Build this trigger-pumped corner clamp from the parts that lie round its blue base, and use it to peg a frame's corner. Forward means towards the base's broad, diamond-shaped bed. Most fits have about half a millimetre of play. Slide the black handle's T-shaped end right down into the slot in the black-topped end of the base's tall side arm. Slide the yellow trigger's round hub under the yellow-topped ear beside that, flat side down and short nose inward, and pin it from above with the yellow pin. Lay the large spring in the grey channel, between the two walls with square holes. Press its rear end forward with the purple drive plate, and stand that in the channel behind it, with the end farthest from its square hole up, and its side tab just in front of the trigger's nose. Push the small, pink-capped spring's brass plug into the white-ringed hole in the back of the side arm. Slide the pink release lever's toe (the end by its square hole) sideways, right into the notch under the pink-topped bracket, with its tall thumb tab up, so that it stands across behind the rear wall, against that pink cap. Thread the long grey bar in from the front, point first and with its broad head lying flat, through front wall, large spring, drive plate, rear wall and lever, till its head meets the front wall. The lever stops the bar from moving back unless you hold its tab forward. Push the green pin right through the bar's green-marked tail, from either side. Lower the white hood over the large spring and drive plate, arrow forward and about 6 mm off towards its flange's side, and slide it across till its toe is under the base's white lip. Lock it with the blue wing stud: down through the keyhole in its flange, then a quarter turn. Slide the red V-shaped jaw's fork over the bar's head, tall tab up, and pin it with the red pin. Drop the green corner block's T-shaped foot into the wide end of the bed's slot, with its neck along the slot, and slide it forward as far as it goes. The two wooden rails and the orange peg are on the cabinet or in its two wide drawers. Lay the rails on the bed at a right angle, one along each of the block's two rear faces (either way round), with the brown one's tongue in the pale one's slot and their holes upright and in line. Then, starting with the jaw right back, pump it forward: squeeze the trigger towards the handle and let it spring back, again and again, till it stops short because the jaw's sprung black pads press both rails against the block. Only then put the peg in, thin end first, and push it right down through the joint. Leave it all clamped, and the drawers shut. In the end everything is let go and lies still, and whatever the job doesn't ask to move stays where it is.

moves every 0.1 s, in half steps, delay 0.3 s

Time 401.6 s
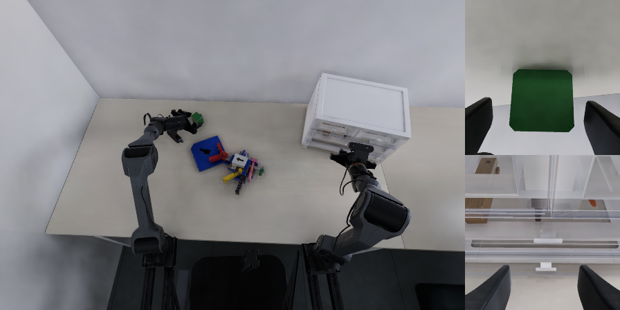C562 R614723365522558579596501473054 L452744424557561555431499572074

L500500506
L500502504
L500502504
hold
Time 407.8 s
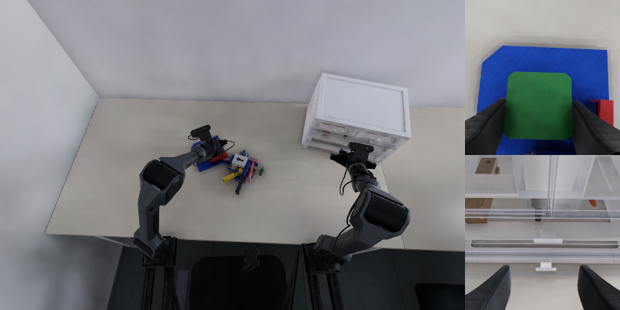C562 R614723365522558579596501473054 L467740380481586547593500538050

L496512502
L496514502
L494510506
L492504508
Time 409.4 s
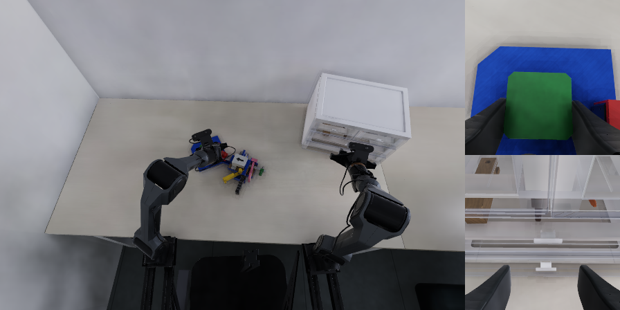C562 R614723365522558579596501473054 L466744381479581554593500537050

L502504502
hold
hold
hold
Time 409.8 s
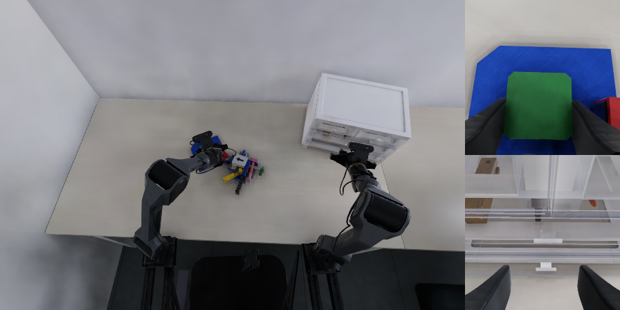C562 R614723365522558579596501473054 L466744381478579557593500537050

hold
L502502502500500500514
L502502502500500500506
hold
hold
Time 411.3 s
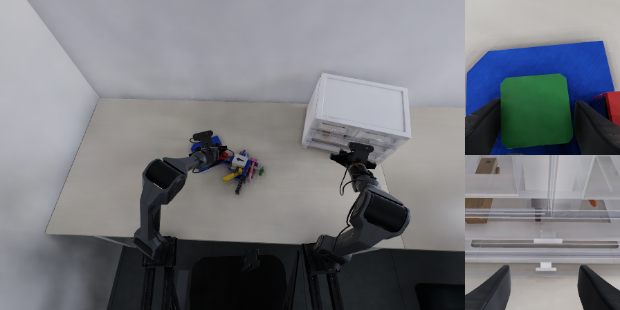C562 R614723365522558579596501473054 L467745382486582556598502521058

L496498500492536498500
L496496500492530498505
L496496500494528498505
L496496500494526500505
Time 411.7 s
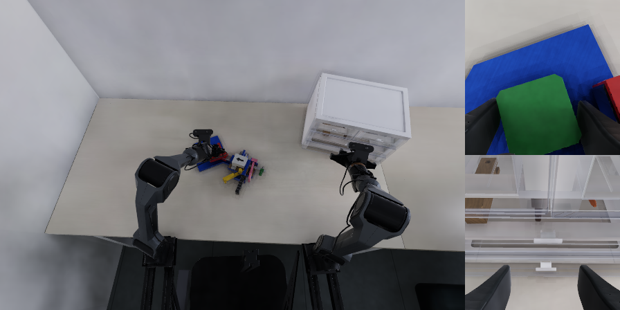C562 R614723365522558579596501473054 L466746382497585552600504499061

L498494504496526498500
L496492506496526498500
L496492506496526498500
L496492506494526498500
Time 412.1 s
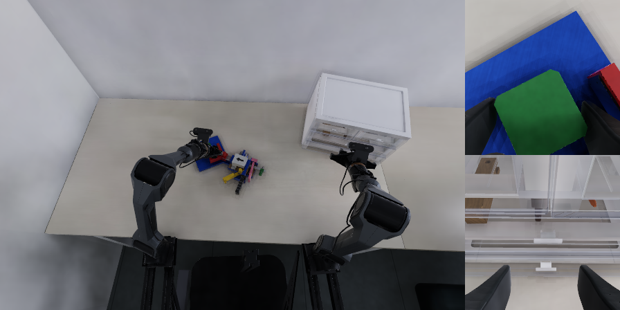C562 R614723365522558579596501473054 L466747382506588546598503481068

L496494506494526498500
L488498507496516500500
L480500507498508500500
L474502509
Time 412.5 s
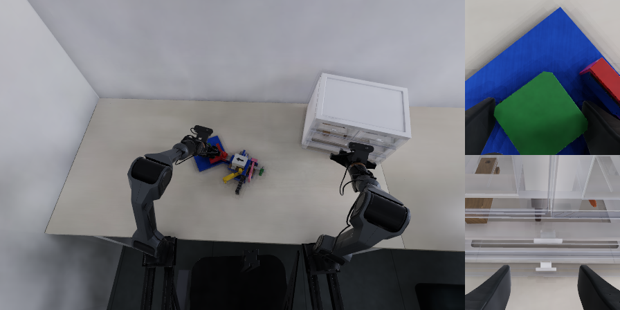C562 R614723365522558579596501473054 L466746382514590541594501465068

L472502509
L478500507
L480500507
L480500507
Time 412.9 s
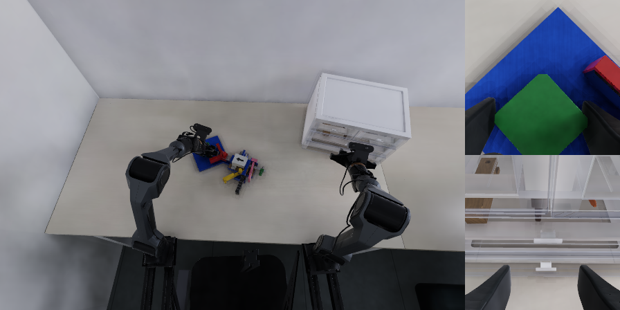C562 R614723365522558579596501473054 L464746383517590539591501459069

L480500507
L478500507
L478500509
L480500507
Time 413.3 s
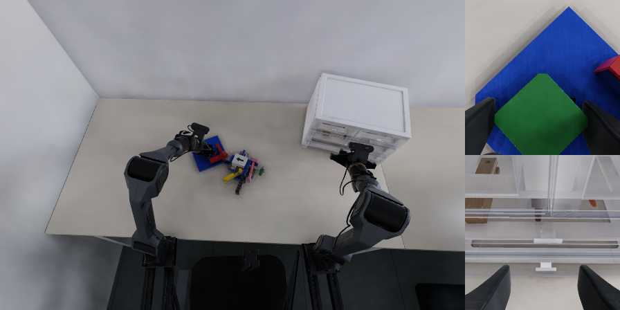C562 R614723365522558579596501473054 L462746384517591539591501459069

L486500505
L488500505
L488500505
L488500505
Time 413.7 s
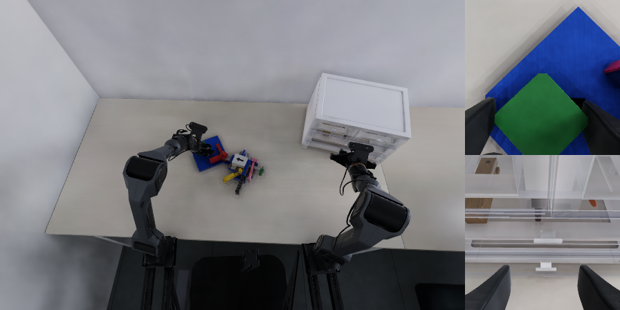C562 R614723365522558579596501473054 L460746385517591539591501459069

L488500505
L488500505
L490500505
L490500505
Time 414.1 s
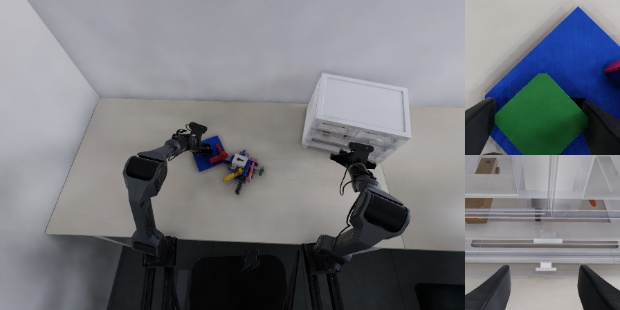C562 R614723365522558579596501473054 L460746385517591539591500459069

L490500503
L492500502
L492500502
R507504516 L492500502
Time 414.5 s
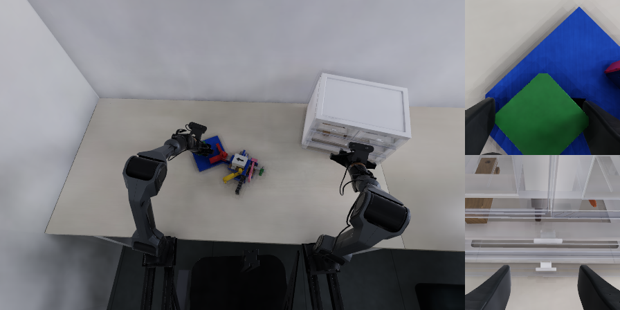C562 R614723365522558579596501473054 L460746385518591538591500459069

R512506529 L492500502
R511508525 L492500502
R509516524 L492500502
R509520520 L492500502
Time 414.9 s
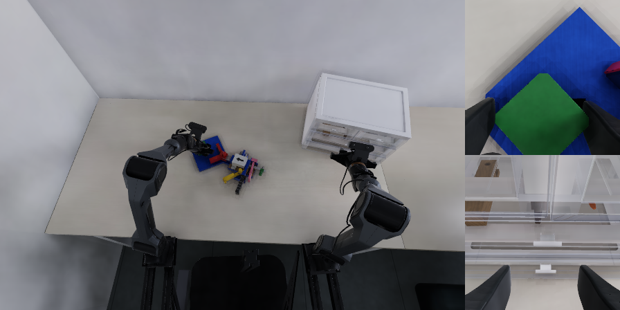C562 R614722367522557579596501473054 L460746385518591538592499460069

R507520516 L492500502
R507520514 L492500502
R505520514 L494500502
R505518514 L492500502
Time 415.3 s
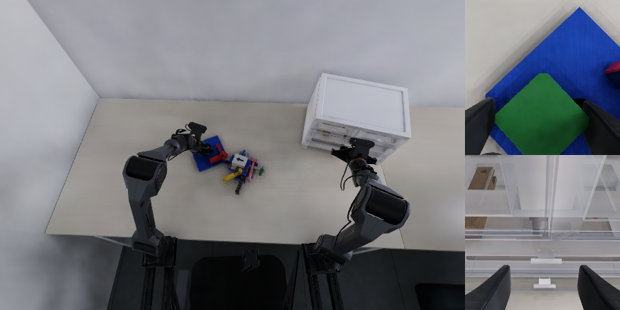C562 R616723371522557579596501473054 L460746385518591538592499460069

R503518514 L492500502
R503516514 L494500502
R503516514 L492500502
R503512510 L492500502
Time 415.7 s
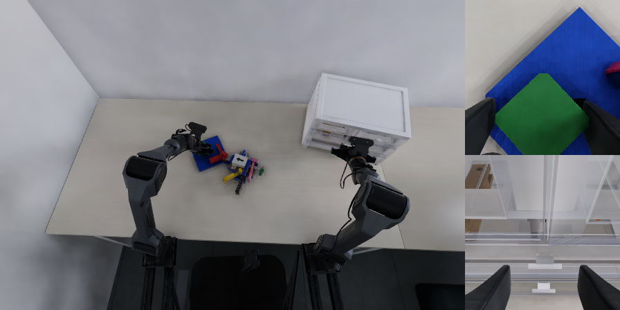C562 R617725372522558579596501473054 L460746385518591538592499460069

R502510506 L492500502
R500508504 L492500502
R500506504 L492500502
R500506504 L492500502
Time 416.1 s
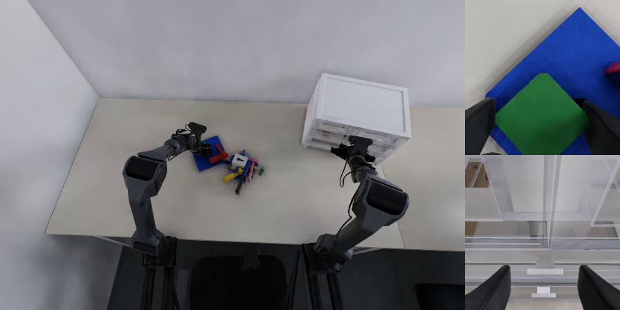C562 R617726374522558578596501473054 L460746385518591538592499460069

R500506504 L492500502
R500504502 L492500502
L492500502
L492500502
